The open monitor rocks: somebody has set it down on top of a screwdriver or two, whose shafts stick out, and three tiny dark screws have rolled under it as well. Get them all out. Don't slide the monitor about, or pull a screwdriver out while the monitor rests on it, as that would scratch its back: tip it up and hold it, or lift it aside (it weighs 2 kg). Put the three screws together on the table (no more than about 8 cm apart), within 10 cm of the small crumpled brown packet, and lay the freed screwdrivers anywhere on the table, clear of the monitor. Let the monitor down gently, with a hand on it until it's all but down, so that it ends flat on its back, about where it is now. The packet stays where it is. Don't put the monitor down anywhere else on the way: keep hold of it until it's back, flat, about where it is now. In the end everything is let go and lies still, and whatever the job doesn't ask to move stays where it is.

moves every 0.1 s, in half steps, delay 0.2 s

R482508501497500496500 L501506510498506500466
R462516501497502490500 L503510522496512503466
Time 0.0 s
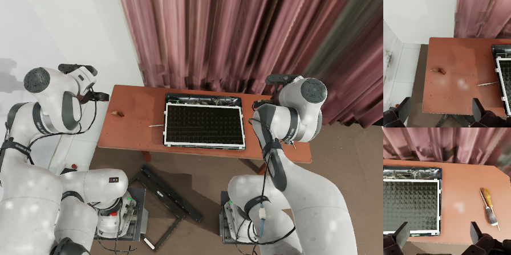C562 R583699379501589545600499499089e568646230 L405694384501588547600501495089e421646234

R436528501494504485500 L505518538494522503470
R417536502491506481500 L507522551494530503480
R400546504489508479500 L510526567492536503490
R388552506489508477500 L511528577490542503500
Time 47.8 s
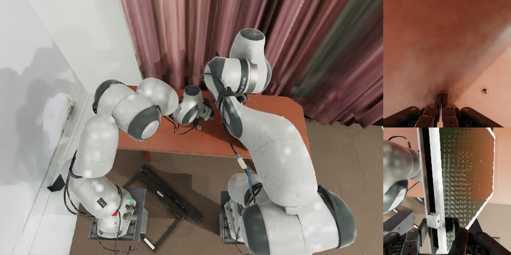C562 R536697377491600498600509499042e556626259 L512791405508600502531500405007e454643339

R495490521504496501490 L408420491
R495490521 L367440485
R495490521 L340456480
R495490521 L327466478
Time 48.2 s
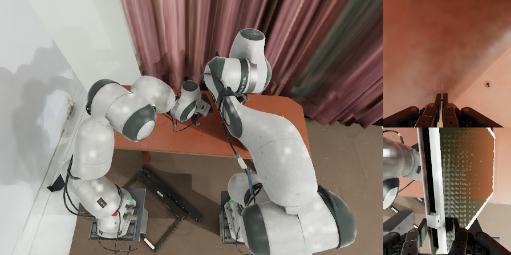C562 R536697377491600498600509499042e556626259 L507784407508600504532501405007e451639336

R495490521 L327470478497504496493
R495490521 L333470477499504494493
R495490521 L339470477499504494493
R495490521 L343470476501504494493
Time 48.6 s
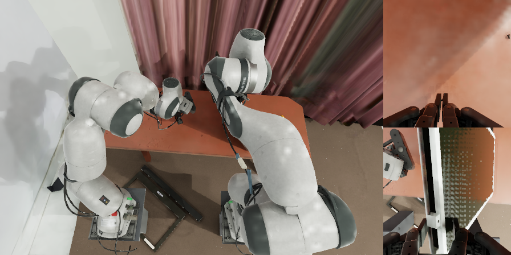C562 R536697377491600498600509499042e556626259 L486783408506600502533500406007e443634335

R495490521 L347470477501504492493
R495490521 L349470477501504492493
R495490521 L347472477501504492493
R495490521 L350472479501504494493
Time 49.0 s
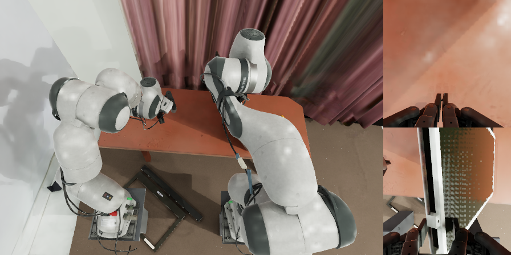C562 R536697377491600498600509499042e556626259 L459783409506600502533500406007e433630334

R495490521 L352472481501504494493
R495490521 L354474482501506494493
R495490521 L358476482501506492493
R495490521 L368486480501504492493
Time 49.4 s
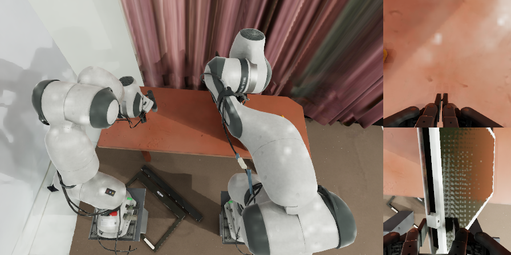C562 R536697377491600498600509499042e556626259 L438782409506600502533500406007e426628333

R495490521 L380494479501504492493
R495490521 L400506480501504492493
R495490521 L417516482499504492493
R495490521 L435526485499504494493
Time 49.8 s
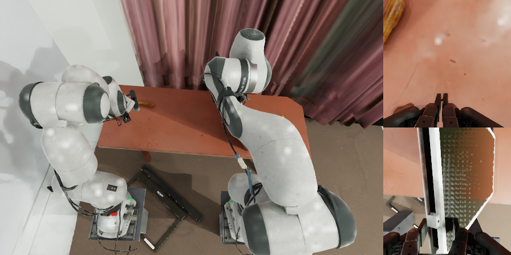C562 R536697377491600498600509499042e556626259 L413782409507600503533501406007e418628334

R495490521 L448530491499504494493
R495490521 L465526499501504496493e473514522
R495490521 L476520501501504496493e474512518
R495490521 L490510501503504493493
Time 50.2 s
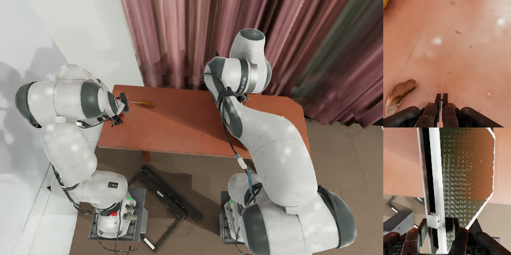C562 R536697377491600498600509499042e556626259 L402786407507600502533499406007e415630337

R495490521 L496502501501506496493
R495490521 L502494502501506496493
R495490521 L504492501503506495493
R495490521 L504490499503506495493
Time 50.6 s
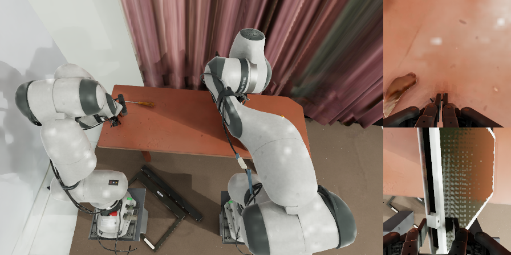C562 R536697377491600498600509499042e556626259 L399789407508600502533499406007e413631339

R495490521 L504492497501504496493
R495490521 L501492496501504496493
R495490521 L501492496501504496493
R495490521 L501492496501504496493
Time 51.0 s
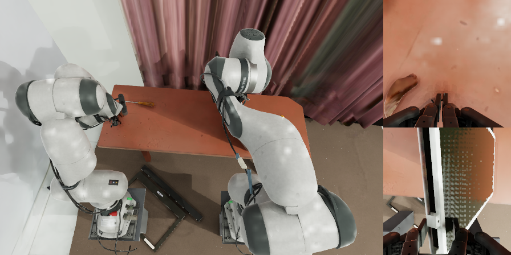C562 R536697377491600498600509499042e556626259 L400789407508600502533499406007e413632340

R495490521 L501492496501504496493
R495490521 L501492496501504496493
R495490521 L502490498
R495490521 L504490497
R495490521 L506490497
R495490521 L508490499
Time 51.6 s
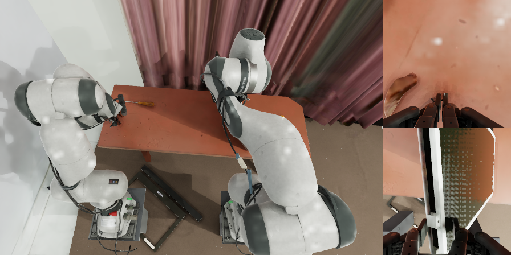C562 R536697377491600498600509499042e556626259 L399790407508600502531499405007e412632340

R495490521 L508490499
R495490521 L506490497
R495490521 L506490497
R495490521 L504490497
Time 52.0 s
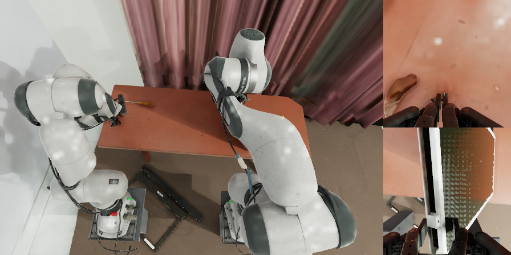C562 R536697377491600498600509499042e556626259 L399790407509600502531499405007e412632340

R495490521 L504490497502500498514
R495490521 L504490497502500498510
R495490521 L504490497500500498509
R495490521 L504488497
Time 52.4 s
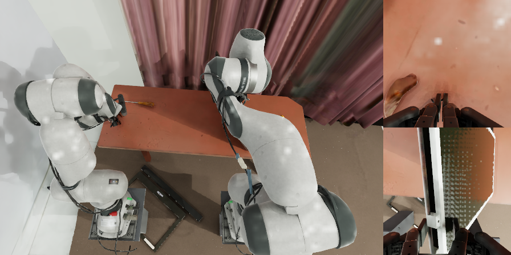C562 R536697377491600498600509499042e556626259 L399790407509600502531499405011e412632340

R495490521 L506470497
R495490521 L508450497
R495490521 L531438492500500498517
R495490521 L552432484500500498517
